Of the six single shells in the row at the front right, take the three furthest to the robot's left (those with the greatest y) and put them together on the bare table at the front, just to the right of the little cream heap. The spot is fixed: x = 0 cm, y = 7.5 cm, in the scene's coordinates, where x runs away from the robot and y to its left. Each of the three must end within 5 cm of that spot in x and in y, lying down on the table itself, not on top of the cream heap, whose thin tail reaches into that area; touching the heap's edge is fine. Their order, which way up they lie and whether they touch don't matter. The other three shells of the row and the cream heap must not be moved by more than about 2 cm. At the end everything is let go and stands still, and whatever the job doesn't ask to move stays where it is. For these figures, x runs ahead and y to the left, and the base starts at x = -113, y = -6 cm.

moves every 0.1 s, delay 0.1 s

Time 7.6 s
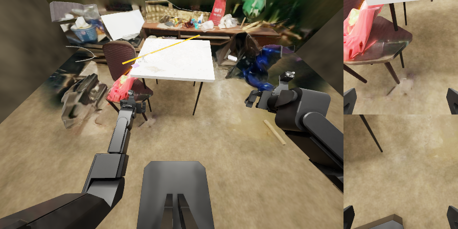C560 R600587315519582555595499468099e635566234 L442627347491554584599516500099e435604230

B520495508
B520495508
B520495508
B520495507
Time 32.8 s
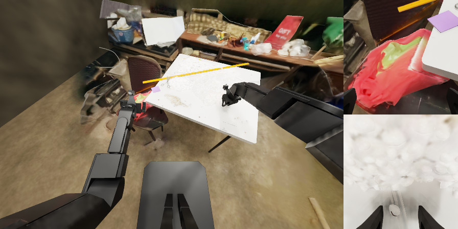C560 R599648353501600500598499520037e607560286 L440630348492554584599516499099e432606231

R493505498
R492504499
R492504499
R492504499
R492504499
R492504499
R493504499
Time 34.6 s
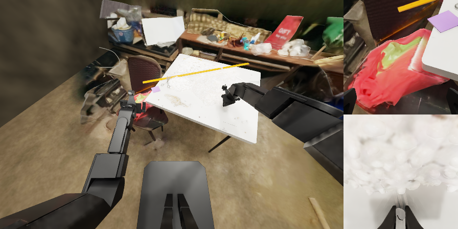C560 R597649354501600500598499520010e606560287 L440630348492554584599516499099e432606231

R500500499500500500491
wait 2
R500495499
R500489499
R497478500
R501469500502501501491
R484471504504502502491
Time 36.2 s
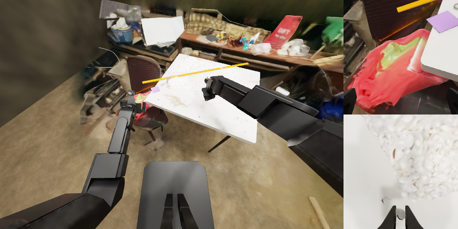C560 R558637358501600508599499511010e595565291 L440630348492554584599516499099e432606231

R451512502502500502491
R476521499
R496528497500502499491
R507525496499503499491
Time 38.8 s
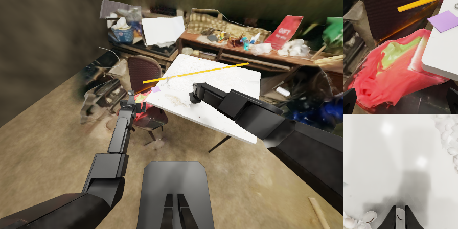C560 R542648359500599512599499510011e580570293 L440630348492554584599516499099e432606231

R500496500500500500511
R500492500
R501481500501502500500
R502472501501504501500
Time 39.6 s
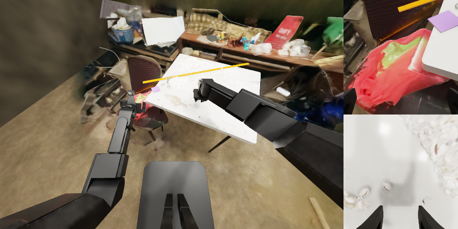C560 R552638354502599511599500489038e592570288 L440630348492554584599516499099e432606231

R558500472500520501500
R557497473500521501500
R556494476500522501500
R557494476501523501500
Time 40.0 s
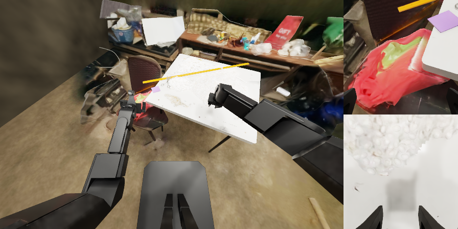C560 R572639344505600509593499463038e604572277 L440630348492554584599516499099e432606231

R558496475501523501500
R559497474500523501500
R553496477500523501500
R548494481501522500500
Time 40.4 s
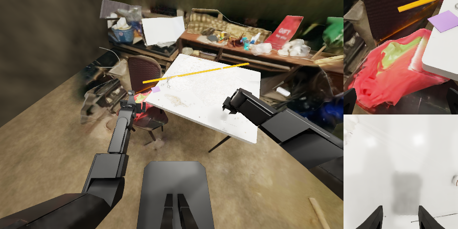C560 R594639333506600506575499434038e614574266 L440630348492554584599516499099e432606231

R536496486501520501500
R529499489500518501500
R519502494500516500500
R512505497500515500500
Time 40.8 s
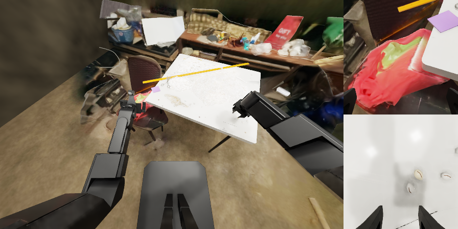C560 R607639328508600505555500416038e618575259 L440630348492554584599516499099e432606231

R502504499500508502500
R496503500499502502500
hold
hold
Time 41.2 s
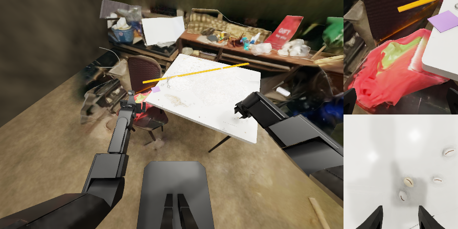C560 R609640327508600504546500411038e616576259 L440630348492554584599516499099e432606231

hold
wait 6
R499504501
R497510501
R496509501
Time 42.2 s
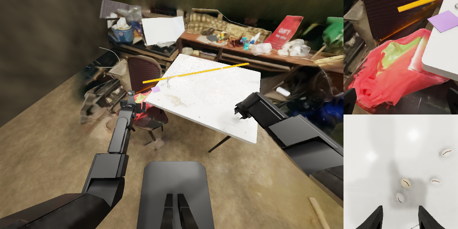C560 R610642327509600503546499411038e616576259 L440630348492554584599516499099e432606231

R494510500
R498509501
R497511498
R496509497
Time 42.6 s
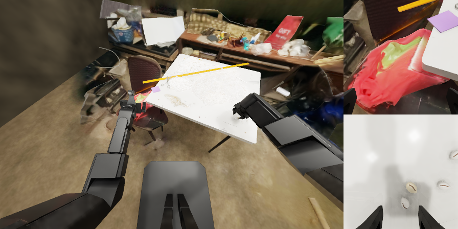C560 R609644328509600504546499411038e614578260 L440630348492554584599516499099e432606231

R498508497
R500508498
R500509498
R499509497
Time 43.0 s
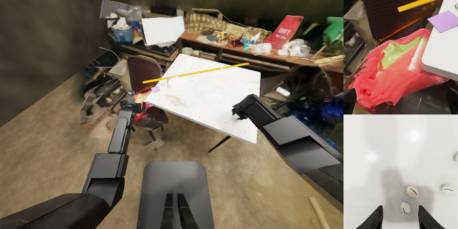C560 R609646328509600504546499411038e613579259 L440630348492554584599516499099e432606231

R500507497
R501504497e496507494
R500503497e496506495
R499504498
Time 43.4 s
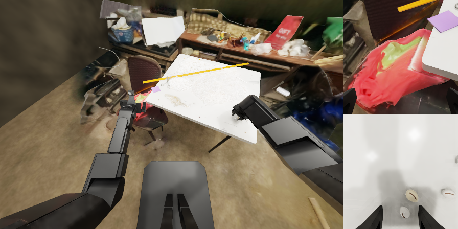C560 R610648328508600504546499411038e612580259 L440630348492554584599516499099e432606231

R498503497
R498503498
R498502498
R498502498
R498503498
R498502498
R498503498
R498503498
R498502498
R498503498
R498503498
R498502498
R498502498
R498503498
R498502498
R498503498
R498502498
R498502498
R498502498
R498503498
R498503498
R498502499
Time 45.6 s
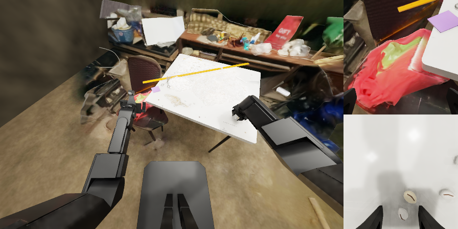C560 R610648327508600503546499411038e612581259 L440630348492554584599516499099e432606231

hold
hold
R499501500501500501462
R499501500501500501462
R499501498500500500478
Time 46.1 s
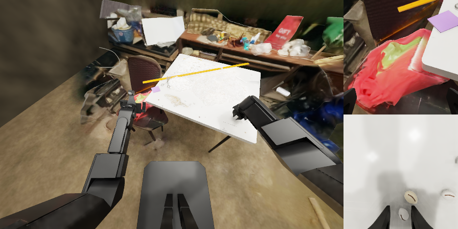C560 R610648327508600504546500411016e612581258 L440630348492554584599516499099e432606231

R498500499500500500492
R498501499500500500492
R498501499500500500492
R498501500
R498501499
R498495499
R498489499
R496477502501496500492
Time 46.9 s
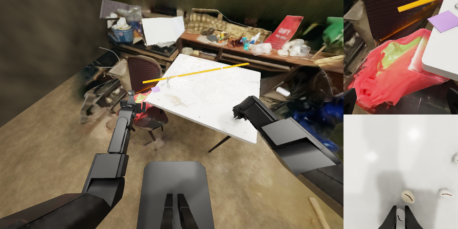C560 R609648327507600503544499410009e612580258 L440630348492554584599516499099e432606231

R497466505502493498492
R485468513503490497492
R468474522504488497492
R446485526503487498492
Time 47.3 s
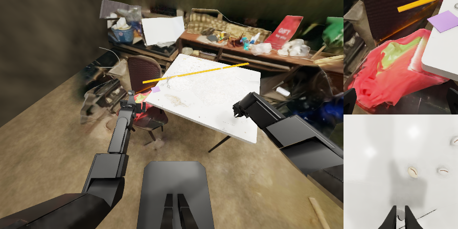C560 R604640327507600503551499414009e614577261 L440630349492554584599516499099e432606231

R434494526502485499492
R429497526502484500492
R436496525502485499492
R440497524502486498492
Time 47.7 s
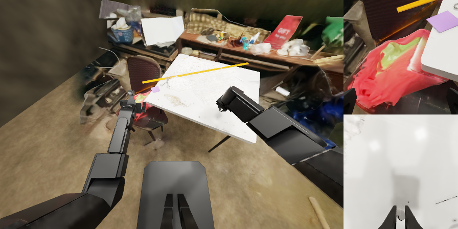C560 R575638338506600506569501427009e602578274 L440630348492554584599516499099e432606231

R441498525502487498492
R439498524501487498492
R441498524501487497492
R451503522502488497492
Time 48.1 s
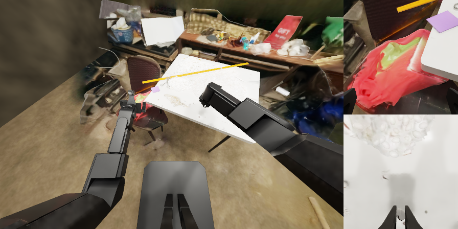C560 R550638346505600508581501441009e586578284 L440630348492554584599516499099e432606231

R461510518502490498492e460502513
R482520509500493498492
R495524504499496498492
R505521500
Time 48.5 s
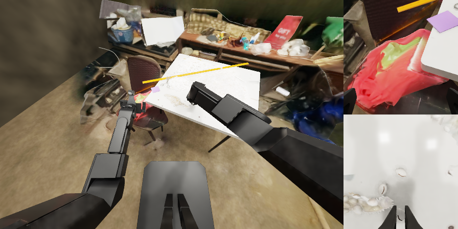C560 R538642352505599512588501453009e575578289 L440630348492554584599516499099e432606231

R505519497
R500512497
R498507497
R499503499
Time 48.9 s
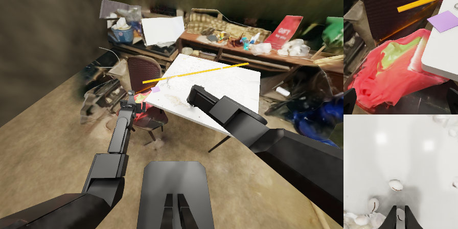C560 R540648352507599511588499453009e572579288 L440630348492554584599516499099e432606231

R499503498
R499502498
R498502498
R498502498
R498502499
R498502498
R499501498
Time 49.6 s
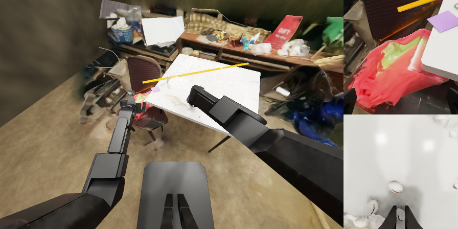C560 R540648352507599511588499453009e572579288 L440630348492554584599516499099e432606231

R499501499
hold
R499501499
R499501499
R499501498
R499501498
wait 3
R499500500500500501514
R499500500500500501513
R499497499500500500511
R500493500
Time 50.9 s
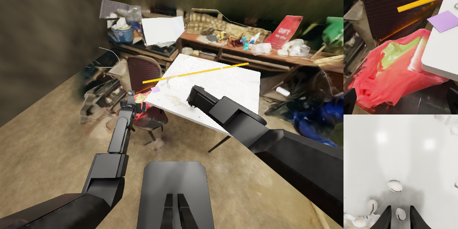C560 R540648352506599510588499452020e572580288 L440630348492554584599516499099e432606231

R500483501501499500516
R502474503502499499516
R503465501503499498516
R505458500504499497509
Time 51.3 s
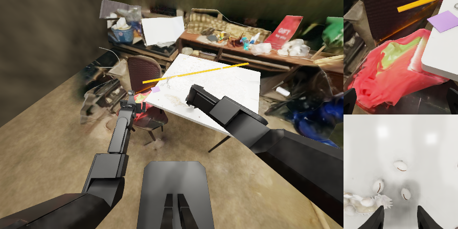C560 R537643348504600506587499450040e574578289 L440630348492554584599516499099e432606231

R500459500505497498513
R497466497505497498509
R499477496504498498512
R502483499503498498509
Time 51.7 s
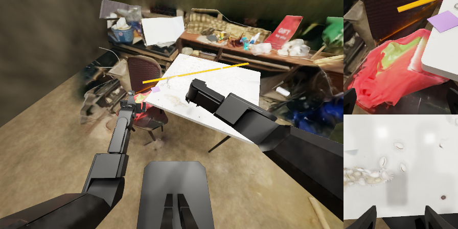C560 R535632345504600508587500451053e578575290 L440630348492554584599516499099e432606231

R506488503503499497505
R508491507503499497500
R508494506503499498500
R509495505502500498500
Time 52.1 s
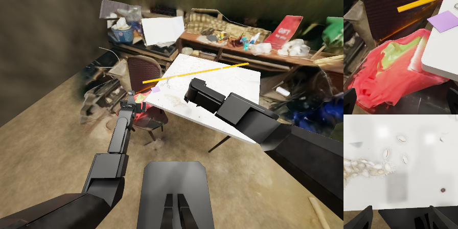C560 R533630344504600508588501452060e579574291 L440630348492554584599516499099e432606231

R509495505e506492504
R509495505502500498500
R509494506502500498500
R508495506503500498500
R508495505502500498500
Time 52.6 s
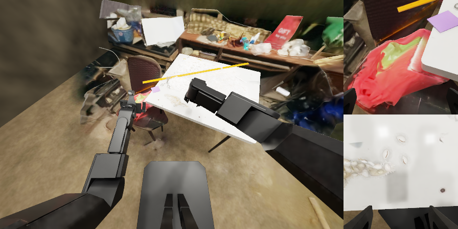C560 R534630344504600509588501452060e579573292 L440630348492554584599516499099e432606231

R507495504
R507495505502500498500
R507495505502500498500
R507495505
R507495505
R507495505502500498500
R507496504
R505498502
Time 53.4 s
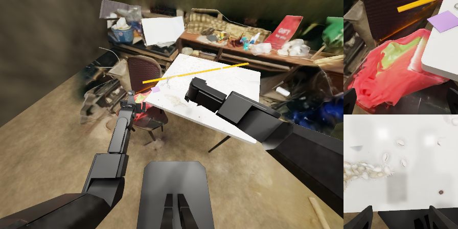C560 R535629345505599509588500452060e580573292 L440630348492554584599516499099e432606231

R503498501
R503498501
R503498502
R503498502
R503498502
R503498502
R503498502
R503499501
R502499501
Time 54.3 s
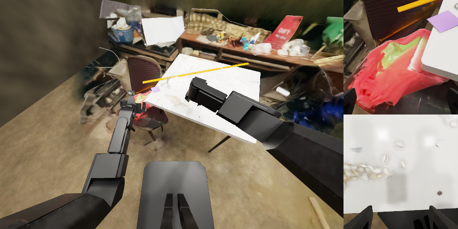C560 R535629345505599510588500452060e580572292 L440630348492554584599516499099e432606231

hold
hold
hold
hold
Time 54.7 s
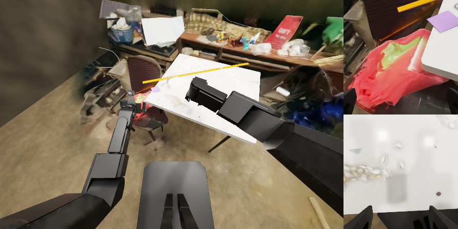C560 R535629345506599510588500452060e580572292 L440630348492554584599516499099e432606231

hold
hold
hold
hold
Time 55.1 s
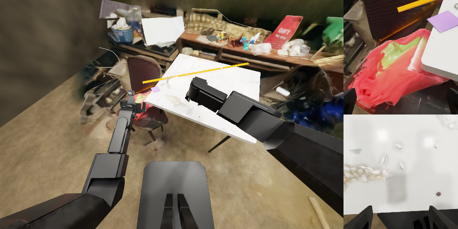C560 R535629345506599510588500452060e580572292 L440630348492554584599516499099e432606231

hold
hold
hold
hold
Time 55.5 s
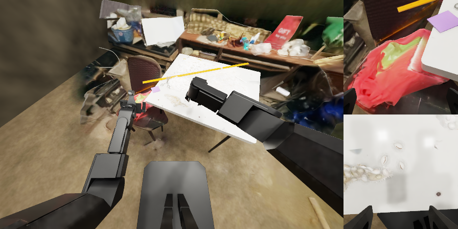C560 R535629345506599510588500452060e580572292 L440630348492554584599516499099e432606231

done
